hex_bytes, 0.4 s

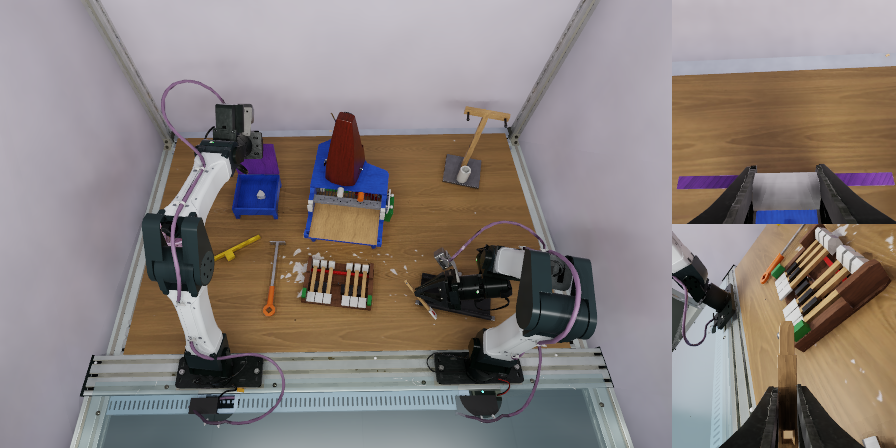R 198 878 312, -95 31 2, 24 70 67, 9. L -237 772 694, 1 67 74, 100 0 -2, 30. Camera 968, -1 87 50, 100 1 0

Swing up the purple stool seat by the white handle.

800800800800800800FFF8717FB88A800800800B6A
